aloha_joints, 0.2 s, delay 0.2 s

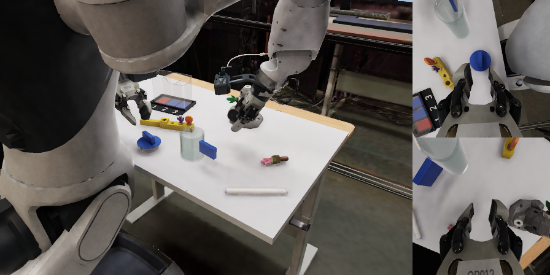R joints 19 -70 -70 -80 -54 -38 -34, 397 -137 60, -24 46 -85, 83 55 6, 34. L joints 17 -34 24 -119 45 -26 -14, 240 67 77, -12 -66 -74, -98 17 0, 36. Camera -253 -539 490, 67 52 -53, 61 -79 0
[0.293, -0.600, 0.419, -2.070, 0.786, -0.445, -0.247, 0.28, 0.339, -1.219, -1.222, -1.402, -0.941, -0.664, -0.591, 0.27]

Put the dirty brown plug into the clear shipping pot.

[0.292, -0.599, 0.418, -2.069, 0.784, -0.446, -0.247, 0.29, 0.389, -1.178, -1.291, -1.407, -1.110, -0.631, -0.666, 0.32]
